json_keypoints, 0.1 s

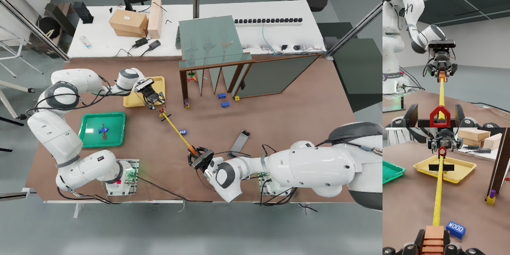R 118 39 202, 69 55 -46, 62 -78 0, 23. L 374 230 224, -80 -60 2, -60 80 1, 47. Camera -33 28 1051, 32 1 -95, -1 -100 -2
{"right": {"points": [34.7, -27.4, 257.7, 104.8, 55.2, 201.9, 131.2, 21.8, 201.9]}, "left": {"points": [470.3, 301.7, 221.7, 354.1, 256.9, 224.3, 394.1, 203.1, 223.5]}}

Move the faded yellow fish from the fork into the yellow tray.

{"right": {"points": [34.8, -27.4, 257.8, 111.8, 46.3, 201.9, 124.2, 30.7, 201.9]}, "left": {"points": [463.2, 306.4, 223.3, 348.0, 258.7, 223.1, 389.6, 205.8, 223.2]}}
